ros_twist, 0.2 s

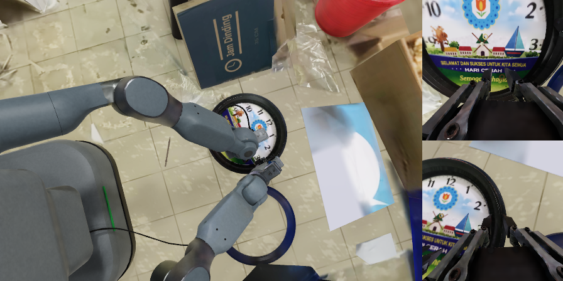R 664 -18 41, 46 19 -87, 37 -93 -1, 25. L 560 80 52, 8 1 -100, 14 -99 0, 28. Camera 431 51 1138, 2 8 -100, 96 -29 0

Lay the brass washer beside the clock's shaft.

right_twist: {linear: {x: 0.000, y: 0.000, z: 0.000}, angular: {x: 0.00, y: 0.00, z: 0.00}}
right_gripper: {position: 0.000}
left_twist: {linear: {x: -0.062, y: -0.039, z: -0.017}, angular: {x: -0.05, y: 0.17, z: 0.03}}
left_gripper: {position: 0.028}
